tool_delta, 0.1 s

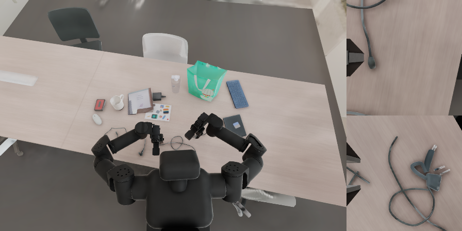R 138 1233 409, -12 99 -13, -73 0 68, 33. L -123 1280 369, 0 100 1, -100 0 -1, 0. Camera 1342, -1 91 42, 100 1 0

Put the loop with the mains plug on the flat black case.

R526492507506495463501 L500481530499501499500
